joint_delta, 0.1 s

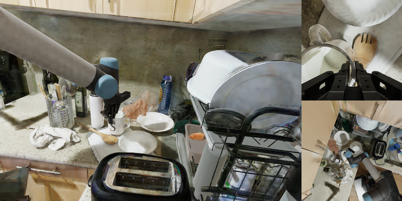R joints -169 -66 101 -127 -89 66, 567 252 109, 4 3 -100, -82 -57 -5, 9. Camera 352 -403 519, 51 77 -39, 85 -51 10

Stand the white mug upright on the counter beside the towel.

R496398530566502476491
